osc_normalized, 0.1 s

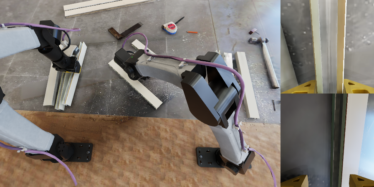R 401 -33 30, 59 -41 -69, 52 -46 72, 34. L 364 349 37, 8 -1 -100, -4 -100 1, 18. Camera 61 7 573, 34 3 -94, 3 -100 -2

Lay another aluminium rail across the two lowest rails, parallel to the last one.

[-0.038, -0.127, 0.063, 0.062, 0.061, -0.101, 0.04, 0.050, -0.124, 0.079, 0.100, -0.022, -0.084, 1.00]
